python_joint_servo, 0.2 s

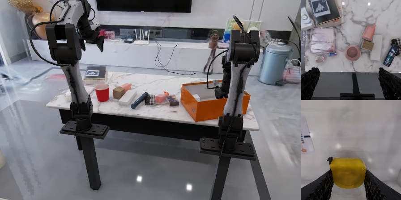R joints -2 100 63 -53 0 -27, 294 -323 40, -1 -1 -100, 41 -91 0, 46. L joints 12 78 99 -85 5 11, 273 357 305, 43 1 -90, 1 -100 -1, 94. Camera -706 -149 602, 85 18 -49, 21 -98 0
right.servo_j([-0.036, 1.741, 1.096, -0.929, 0.005, -0.475])
right.gripper.move(0.046)
left.servo_j([0.216, 1.362, 1.720, -1.486, 0.093, 0.188])
left.gripper.move(0.094)

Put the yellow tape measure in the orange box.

right.servo_j([-0.033, 1.766, 1.084, -0.884, 0.002, -0.490])
right.gripper.move(0.063)
